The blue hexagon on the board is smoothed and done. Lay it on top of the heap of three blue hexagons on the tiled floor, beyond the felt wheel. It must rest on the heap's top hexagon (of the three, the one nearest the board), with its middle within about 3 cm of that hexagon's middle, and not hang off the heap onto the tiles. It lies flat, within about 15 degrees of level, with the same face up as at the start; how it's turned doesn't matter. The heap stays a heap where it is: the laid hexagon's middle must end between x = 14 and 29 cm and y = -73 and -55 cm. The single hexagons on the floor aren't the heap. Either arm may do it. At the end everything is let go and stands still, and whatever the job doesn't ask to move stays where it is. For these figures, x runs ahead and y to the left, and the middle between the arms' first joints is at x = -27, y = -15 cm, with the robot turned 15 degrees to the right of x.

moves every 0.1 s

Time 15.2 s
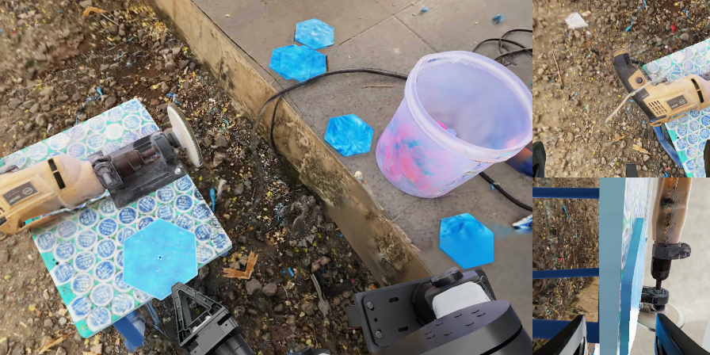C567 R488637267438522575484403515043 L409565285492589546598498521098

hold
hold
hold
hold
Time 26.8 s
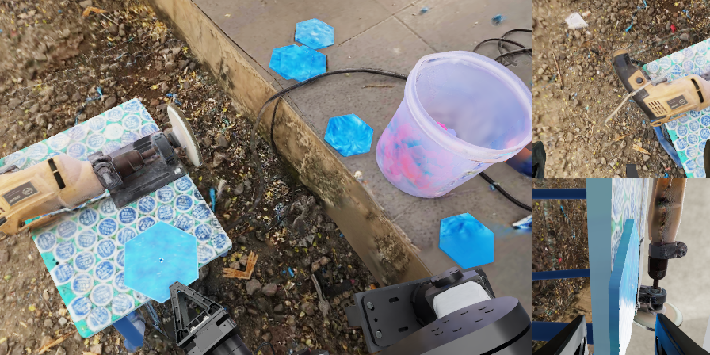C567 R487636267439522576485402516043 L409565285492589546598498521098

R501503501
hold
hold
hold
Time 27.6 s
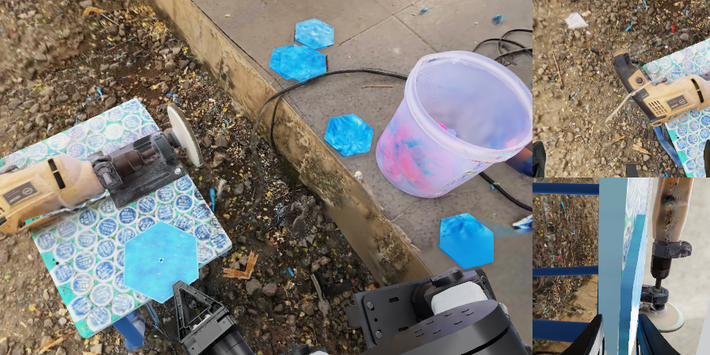C567 R487638268439521577483402514019 L409565285492589546598498521098

R494490502498499502478
R494488500498498502485
R494486500498498500493
R495483499498497499494
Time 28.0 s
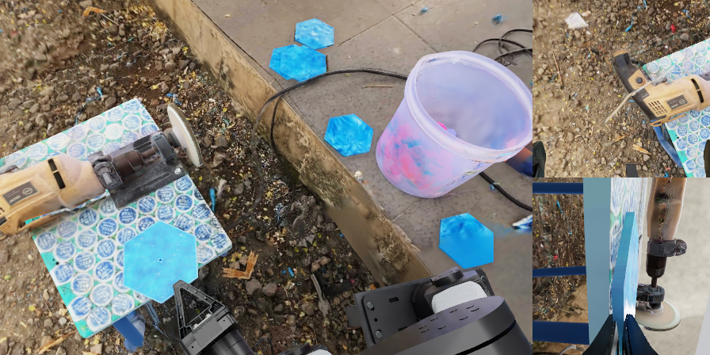C567 R487636268439520577485402514007 L409565285492589546598498521098

R494471500498498500494
R494461500
R495468501
R496480501
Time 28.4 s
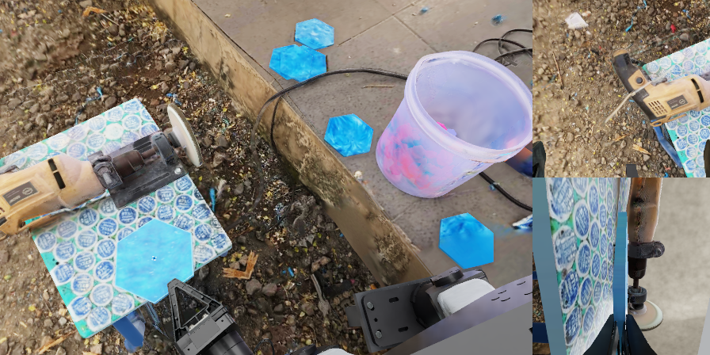C567 R486627268438521576486402515006 L409565285492589546598498521098

R497492502
R497494502
R496493501
R495492501
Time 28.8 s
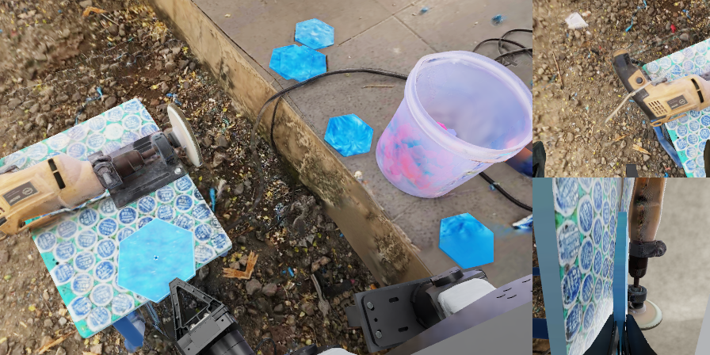C567 R487628268439522576483402514006 L409565285492589546598498521098

R495491501
R496492500
R497494499
R498497499
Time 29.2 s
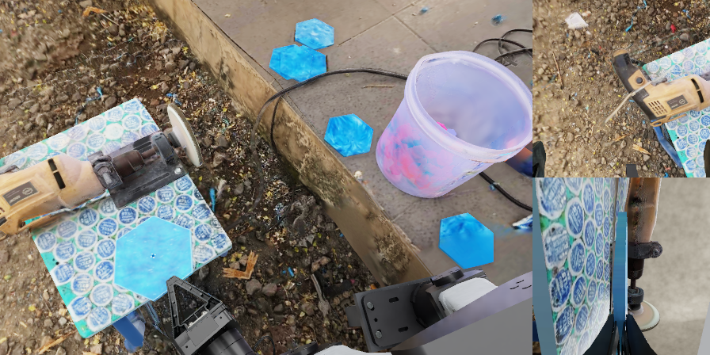C567 R486626268438522576484402515006 L409565285492589546598498521098

R498498499
R498499499
R498498499
R498498499
R498499499
R499499500
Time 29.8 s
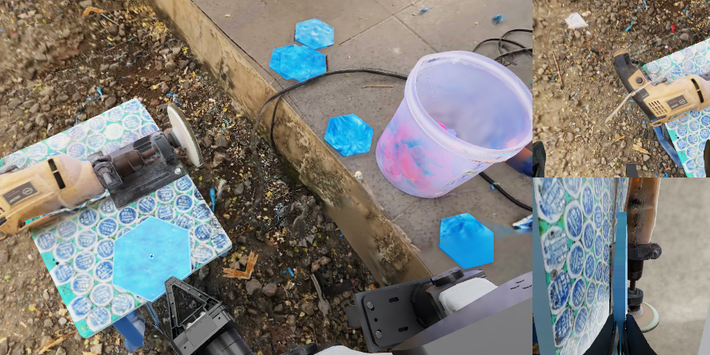C567 R485626268438522575484402515006 L409565285492589546598498521098

hold
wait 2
R514488508
R527477516
R542467527500503499495
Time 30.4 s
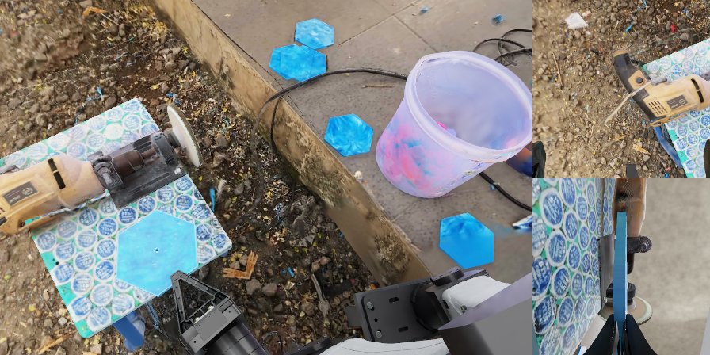C567 R489620271438521575488402517006 L409565285492589546598498521098

R548467534501505498495
R545478535502508495495
R541490534503509492495
R538497532503510490495
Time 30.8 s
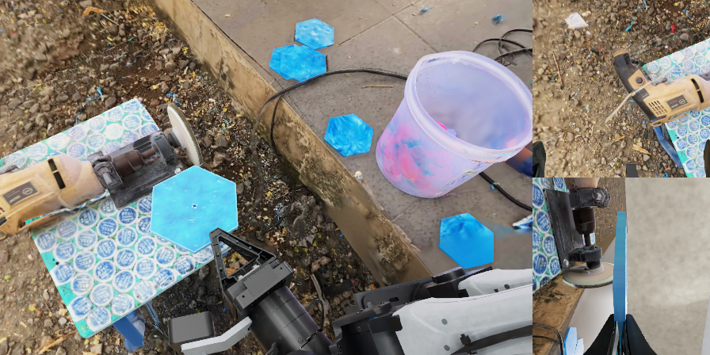C567 R501607281443519580493402519006 L409565285492589546598498521098

R530504523503507490495
R529504525502509492495
R530504529502512493495
R534501536502516494495
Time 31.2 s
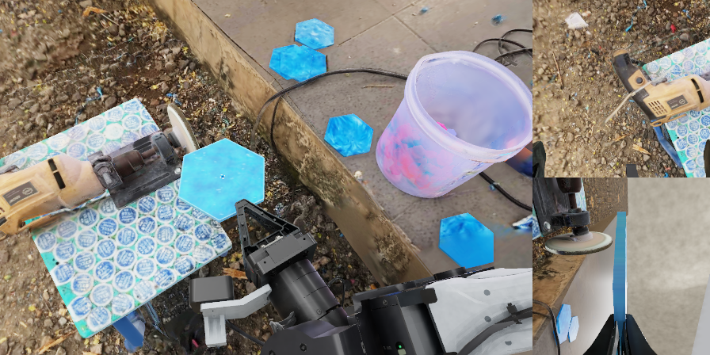C567 R508604289452521585492402519006 L409565285492589546598498521098

R535501538501518495495
R534503539501519495495
R529504533501517495495
R526504533501518497495
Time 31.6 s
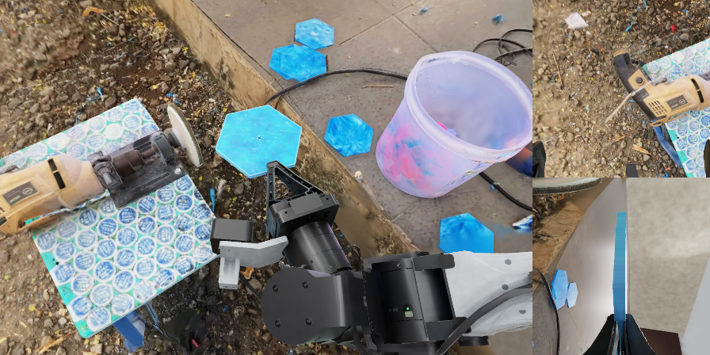C567 R517604301469522592492403521006 L409565285492589546598498521098

R525503535501520498495
R520501529501517500495
R517503530501518499495
R517507532501519499495
